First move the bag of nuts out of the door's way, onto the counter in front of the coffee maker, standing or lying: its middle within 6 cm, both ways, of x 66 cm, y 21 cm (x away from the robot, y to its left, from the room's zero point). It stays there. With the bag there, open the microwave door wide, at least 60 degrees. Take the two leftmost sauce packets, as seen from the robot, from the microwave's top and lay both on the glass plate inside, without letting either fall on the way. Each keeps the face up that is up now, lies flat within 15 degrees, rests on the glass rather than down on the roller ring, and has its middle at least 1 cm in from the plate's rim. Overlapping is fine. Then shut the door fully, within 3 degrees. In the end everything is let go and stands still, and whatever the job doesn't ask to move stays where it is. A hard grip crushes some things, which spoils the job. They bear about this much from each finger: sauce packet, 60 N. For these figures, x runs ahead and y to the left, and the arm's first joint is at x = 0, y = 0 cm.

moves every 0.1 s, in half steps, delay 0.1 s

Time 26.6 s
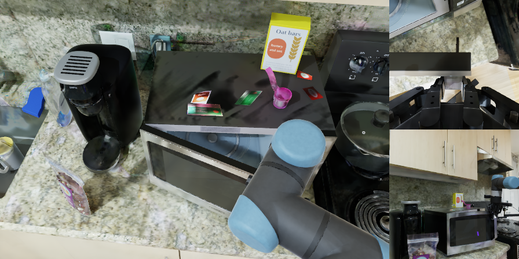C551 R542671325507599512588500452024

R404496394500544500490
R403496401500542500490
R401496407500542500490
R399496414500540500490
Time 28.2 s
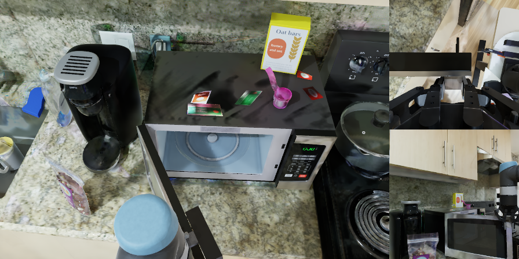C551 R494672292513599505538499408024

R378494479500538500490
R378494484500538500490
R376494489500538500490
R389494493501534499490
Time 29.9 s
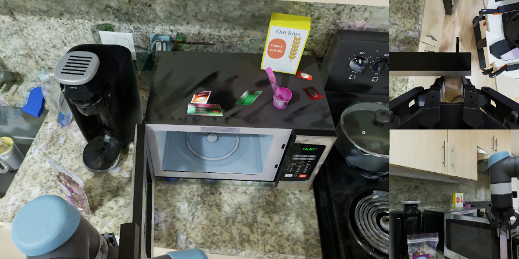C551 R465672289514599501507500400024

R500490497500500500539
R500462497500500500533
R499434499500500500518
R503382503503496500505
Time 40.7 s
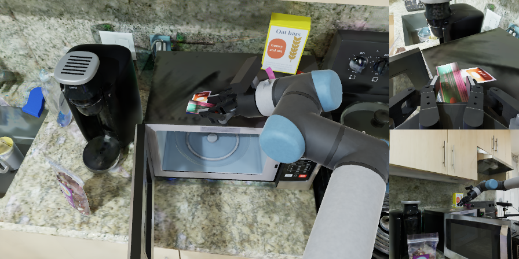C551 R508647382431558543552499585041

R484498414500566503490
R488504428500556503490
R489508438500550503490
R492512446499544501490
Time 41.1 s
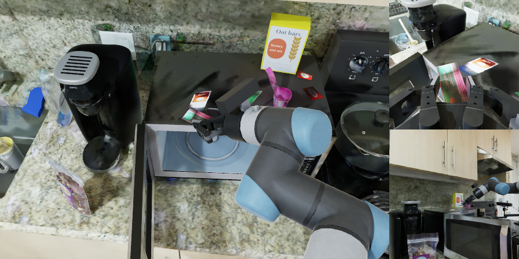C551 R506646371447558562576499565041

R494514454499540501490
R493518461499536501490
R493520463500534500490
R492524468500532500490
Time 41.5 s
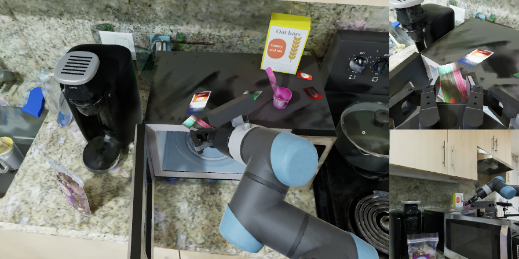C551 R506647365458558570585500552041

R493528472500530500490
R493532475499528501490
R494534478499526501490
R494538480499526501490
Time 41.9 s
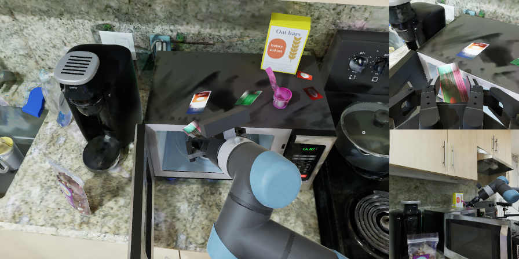C551 R506649362466557574591499542041

R494542483499524501490
R492546488499524501490
R493550490499522501490
R494556495499522501490
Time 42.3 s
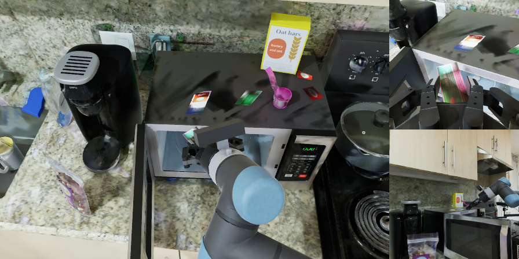C551 R505654360475557578595499531041

R496562496499522501490
R496568499499522501490
R494572500499520501490
R496574502499520501490
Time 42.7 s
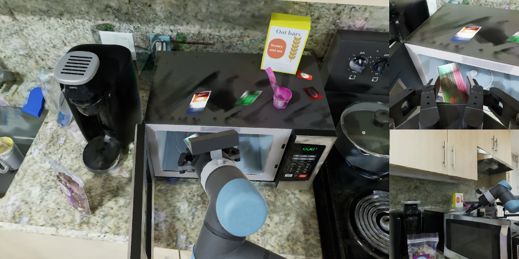C551 R505660360482557580597499522041

R496576502499520501490
R494578503499522501490
R494580503499522501490
R495584506499522501490
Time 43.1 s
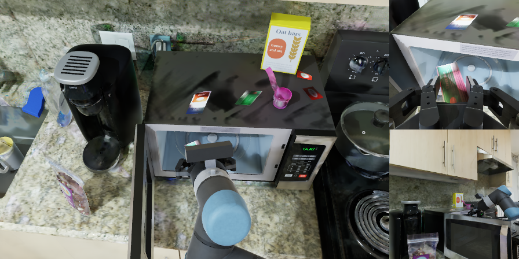C551 R505668361489557581599500514041

R496588510499522501490
R497608530499526501490
R497626550499528501490
R500634588499524501490
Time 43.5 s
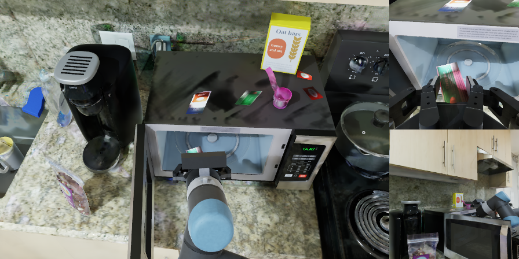C551 R505677362496557582600500505041

R500638620499520501490
R501628646499512501490
R503620661499508501490
R502606650
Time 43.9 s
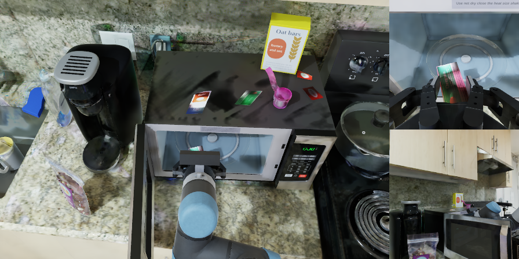C551 R506693378503557582600500496041

R502594636
R501578608
R499564584
R498546555
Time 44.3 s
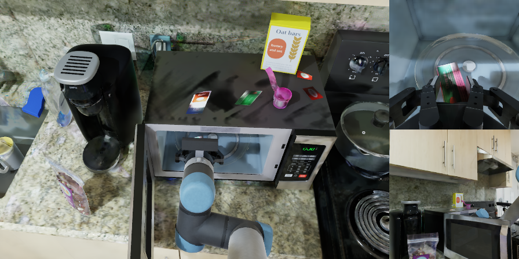C551 R506703394504557582600500495041

R497532533
R498522517
R496514507
R497510503
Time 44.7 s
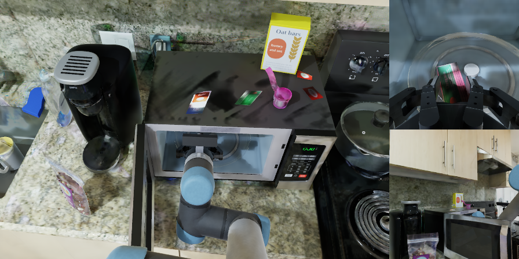C551 R506706398504557582600500495040

R497506500
hold
hold
R500496497
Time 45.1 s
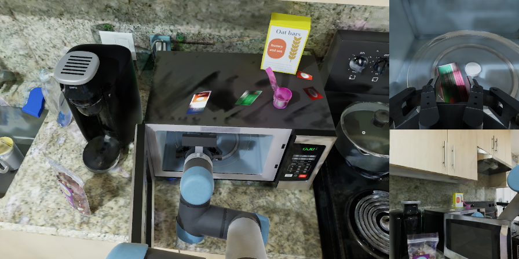C551 R506708398504557582600501495040

R500496497
R500496497
R500498497
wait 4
R501498499499500499514
R501498499499500499514
R501498499500500500514
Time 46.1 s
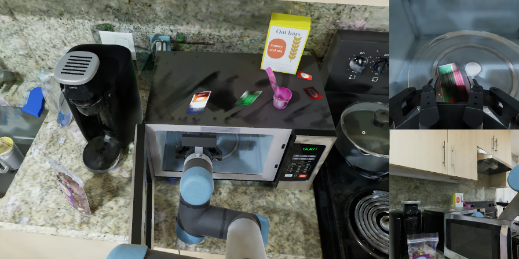C551 R506707398504558582600500495040

R500498497500500500514
R498482473500500500513
R498464449
R495436405
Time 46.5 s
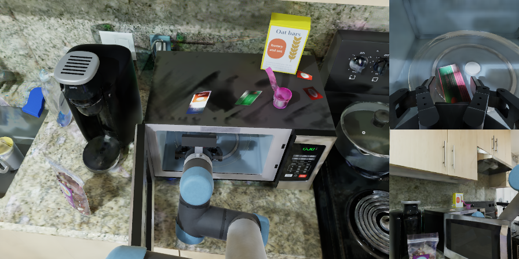C551 R506706396504558582600500495054

R496412370
R496386349
R496366337
R497336363497500500500
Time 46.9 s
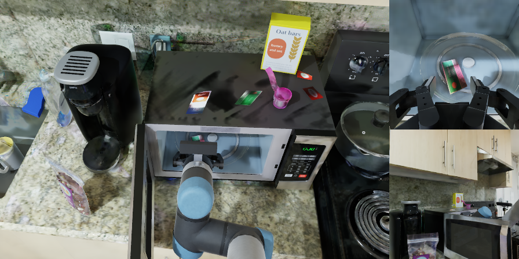C551 R505694381504558582600500495054

R498312394
R499290434494500500500
R502276463494500500500
R497280509494508500500
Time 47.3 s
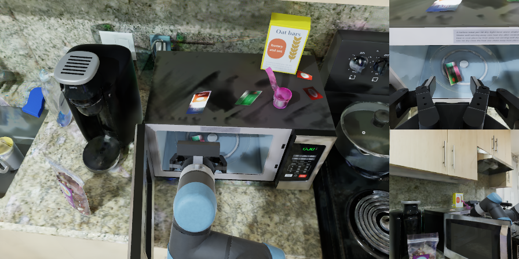C551 R505672369504559580600500495054

R494286544493518502500
R486346585494534500500
R480404615497546500500
R480454615497546500500
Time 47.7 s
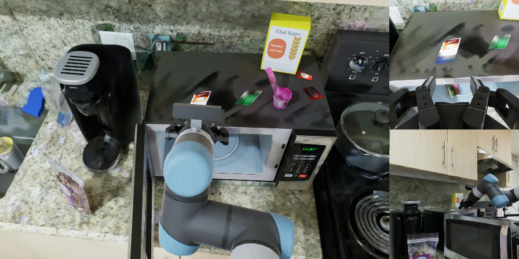C551 R504649375511562578599500486054

R480488607500542500500
R484500576500528500500
R489504550500518500500
R492504529500510500500
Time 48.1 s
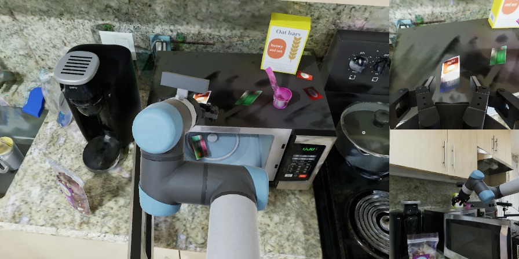C551 R502647386524562575595500470054

R496504516
R497504509
R499502507
R499502504
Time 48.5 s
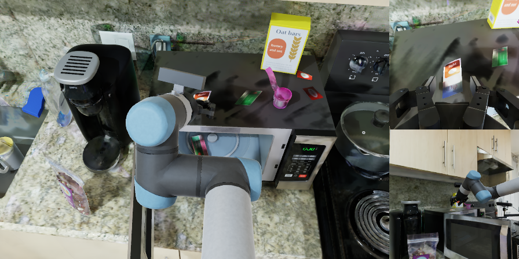C551 R502647388525562574595500468054

R499502504
hold
hold
hold
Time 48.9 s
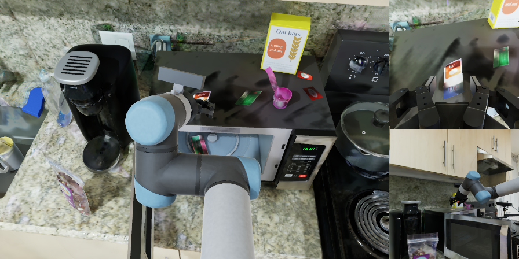C551 R502648388526562574595500468054

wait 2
R506510517
R514524535500496500500
R516536542
R516546542
R512540531
R509534519
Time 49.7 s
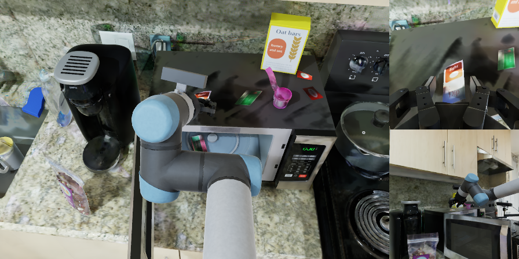C551 R503652393524562575595500469054

R507524510
R506520505
R504516501
R504514501
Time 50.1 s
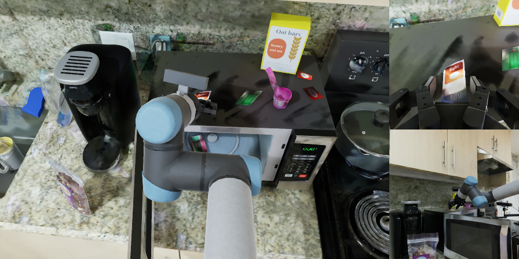C551 R503654394524562575595500470054

R503510500
R504508498
R504508498
R504506498
R503506500
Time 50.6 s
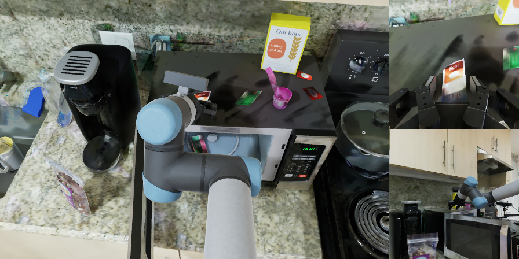C551 R504655394524562575595500470054

R503504500
hold
R500502500500500500460
R500502500500500500460
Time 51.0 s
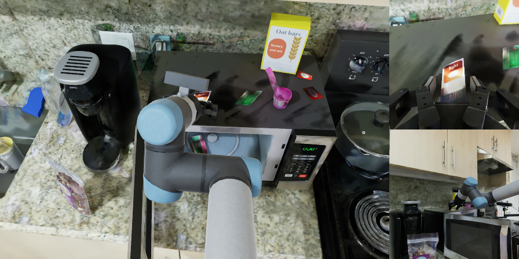C551 R504655394524562575595500470054

R500502500500500500460
hold
R501502499500500500460
R501500496499502501464
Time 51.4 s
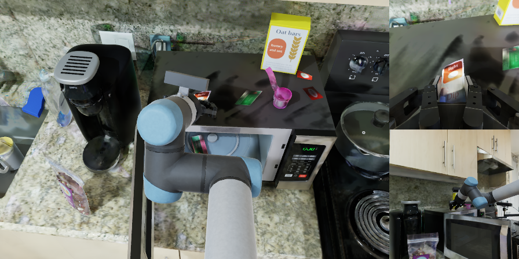C551 R504655394524561575595500470035

R501500496499502501465
R501500496499502501465
hold
hold
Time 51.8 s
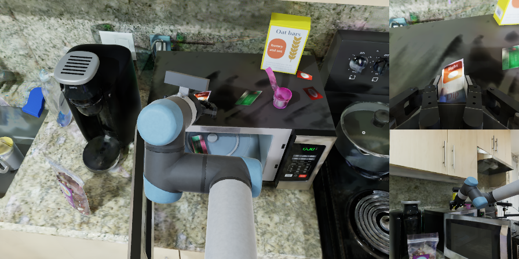C551 R504655394524561575595500469035

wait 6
R501474493499500499490
R504448487499498499490
R519442438499490499490
R534442390500480500490
R548452345500472500490
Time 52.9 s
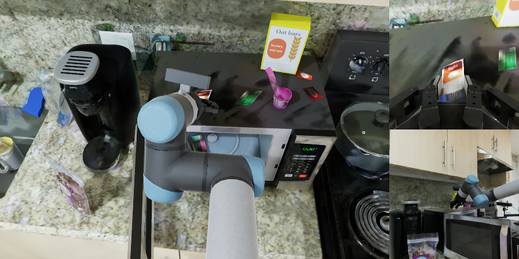C551 R505651391523562575596500471035

R557466315501466501490
R563504310503466500490
R564540314503466500490
R556598361503472500490
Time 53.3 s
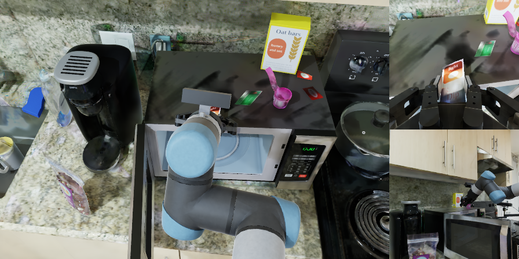C551 R512648372513562577599500483034

R548642405504480498490
R541676453504486498490
R535694486504490498490
R531692529504494498490
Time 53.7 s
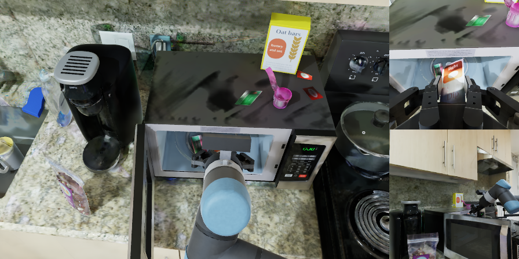C551 R519667359505561579600500493035

R525686561
R520662601
R516640630
R509618648
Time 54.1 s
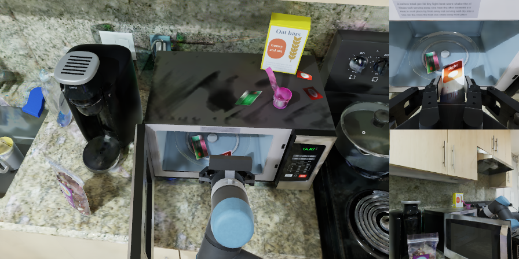C551 R523689367504561579600500495035

R508602658
R505586644
R503574629
R502558600
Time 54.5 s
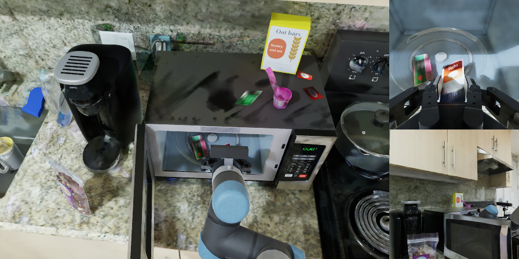C551 R524701385504561579600500495035

R500546579
R498530552
R497516533
R498506520
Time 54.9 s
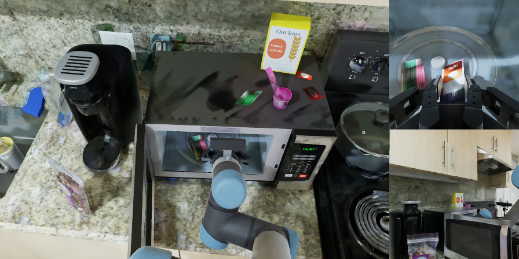C551 R524707393504561579600500495035

R498500511
R497496509
R497496506
R497496503
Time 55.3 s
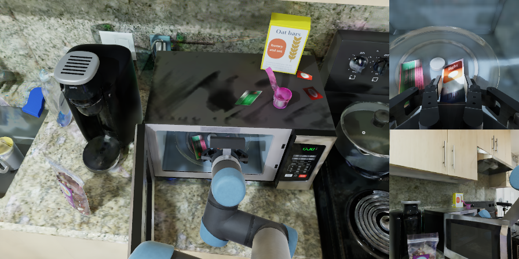C551 R524707394504560580600500495035

R499496501
hold
hold
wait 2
R500500497500500500517
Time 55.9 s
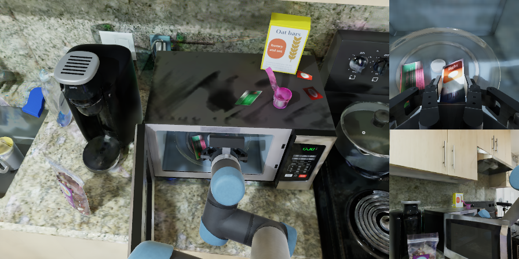C551 R524707395505560580600500495035

R500498497500500500517
R501498496500500500517
R500498494500500500517
R499480472500500500516
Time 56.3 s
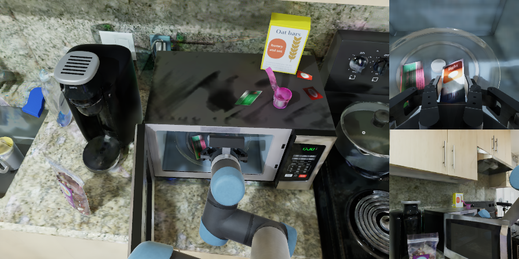C551 R524707394505560580600499495051

R498464449
R491434407
R486410372
R475388345496500502500
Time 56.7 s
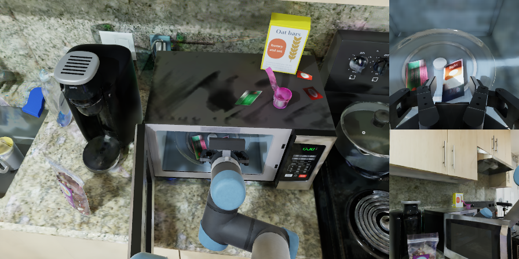C551 R523701387505560580600499495052

R466376329493500502500
R450364325485502502485
R440358327476504502485
R428352331466506504472
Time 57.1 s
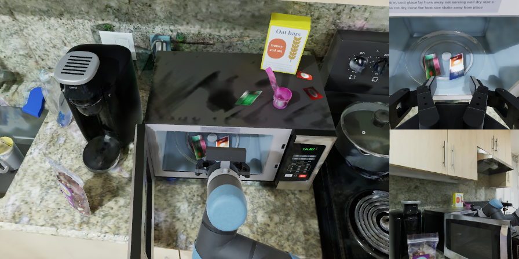C551 R519685367504563577600500494052

R421348336459506503472
R411346338455508504469
R407342339452508504474
R388354341451508503475
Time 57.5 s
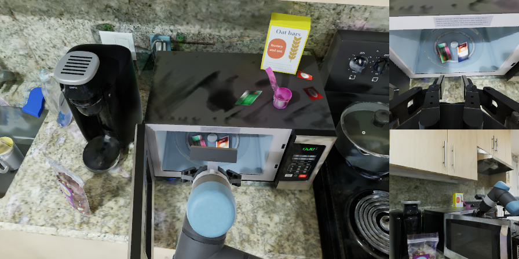C551 R509667348505576565600501491024

R371368342449508505478
R346402348452508504486
R328432356455508504489
R310462366458508504500
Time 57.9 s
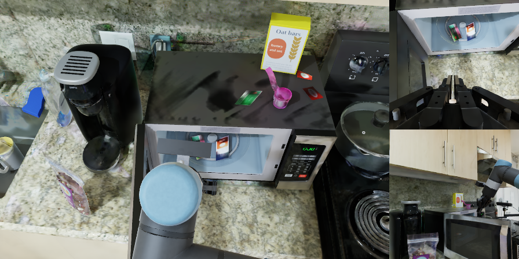C551 R493653330505588548599501488002

R300484374458508504500
R314520389462508503500
R331552403466506504500
R392582432476504502500
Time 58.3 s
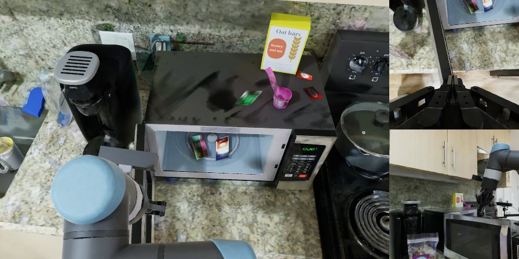C551 R469652315504595532599501484001

R449602458485504502499
R518584478492502500499
R570562492
R629538505
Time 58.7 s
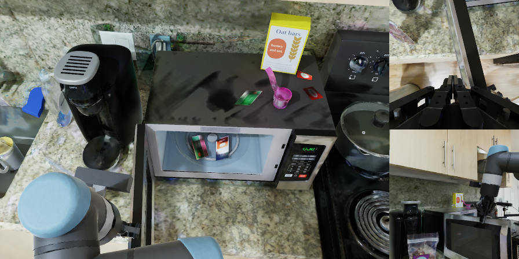C551 R465662310504596526599500483001

R500500500
R500500500
R474498498
R477498498
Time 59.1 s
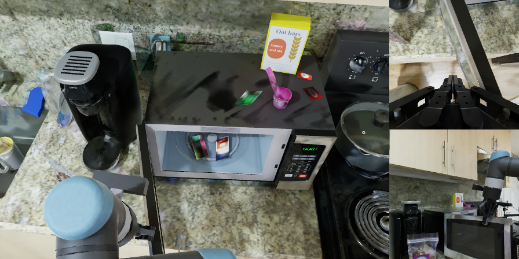C551 R468663310504597526599500483001

R487500499
R493500502
hold
hold
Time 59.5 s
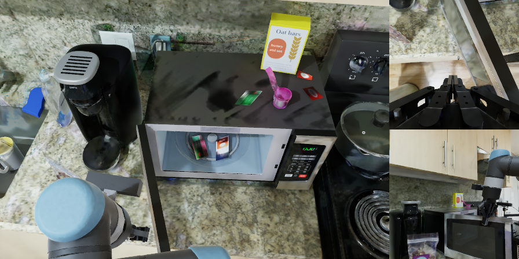C551 R467663310504597526599500483001

hold
hold
hold
hold
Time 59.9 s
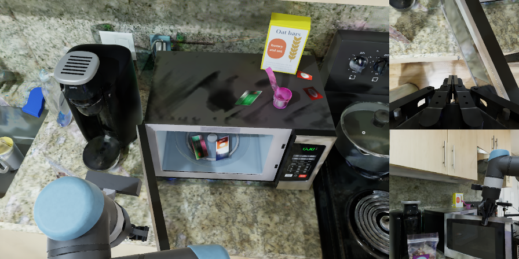C551 R466663310504597525599500483001

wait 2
R514506500
R525512499
R545514501
R559514501
R587512507
R608508510
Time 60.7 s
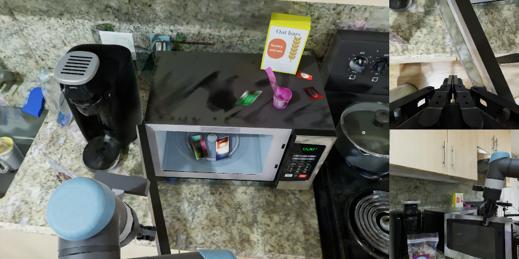C551 R471664310504597526599500483001

R637506524
R660504534
R674504553
R682504569
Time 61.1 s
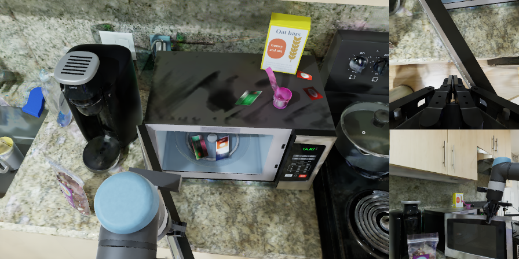C551 R489665314504597526599500483001

R681504587
R678502603
R667500620
R659500635
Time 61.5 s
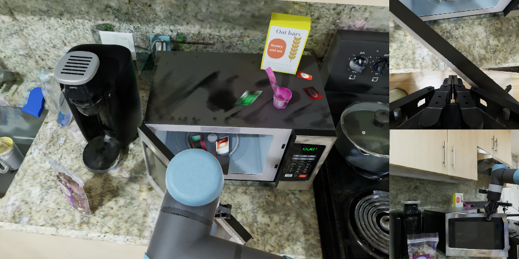C551 R510665325504597525599500483001

R642500649
R632500661
R610502663
R593502661
